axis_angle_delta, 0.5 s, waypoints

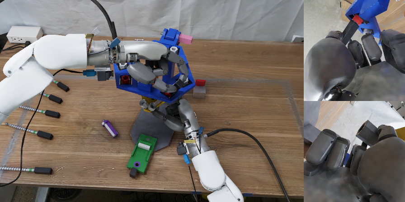R 531 27 159, 27 96 0, -96 27 0, 32, tips -31 -146 235, -28 -188 237, -7 -141 131, 15 -145 126, 32 -144 124. L 433 -33 362, -35 -62 -70, 82 -56 8, 15, tips -46 149 235, -45 171 235, -18 134 146, 1 139 144, 16 150 121. Camera 2 10 853, 61 3 -79, 5 -100 1

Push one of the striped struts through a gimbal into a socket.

right position: 0.0 0.0 0.3; rotation: 0.74 0.12 0.66 0.3; gripper: 0.0; thumb: 0.0 0.1 0.0; index: 0.0 0.0 0.0; little: 0.0 0.0 0.0
left position: 0.0 0.1 -0.1; rotation: 0.82 0.48 0.31 0.2; gripper: 2.9; thumb: -0.2 -0.5 0.2; index: -0.2 0.5 0.2
